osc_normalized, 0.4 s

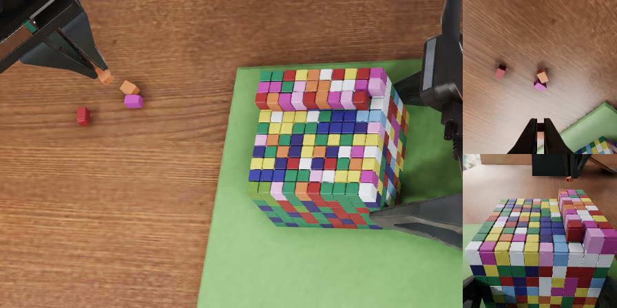R 326 10 28, -2 99 -14, 100 2 0, 81. L 380 226 65, -9 -14 -99, 66 -75 5, 6. Camera 25 -203 698, 37 41 -83, 18 -91 -37

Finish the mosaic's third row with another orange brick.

[0.000, 0.000, 0.000, 0.000, 0.000, 0.000, -0.65, -0.075, -0.164, 0.078, 0.246, -0.250, -0.196, 0.93]
